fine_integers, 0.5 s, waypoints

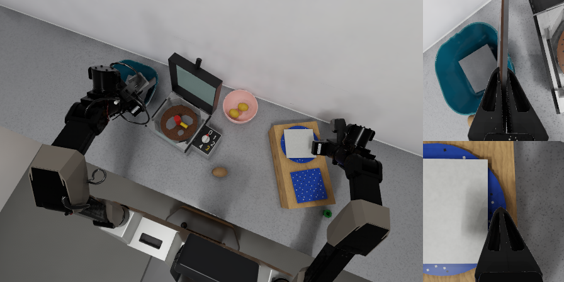R 540 -270 123, 46 20 -86, 40 -92 0, 0. L 426 397 245, 70 3 -71, -39 -82 -41, 6. Camera 204 38 907, 22 9 -97, 38 -92 0
54002,-26982,12251,-28745,-5977,-7773,0,42560,39679,24465,-25797,7832,-10416,593

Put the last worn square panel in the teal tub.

54007,-26996,12258,-28750,-5958,-7784,0,43490,50231,18380,-23594,9335,-10519,0
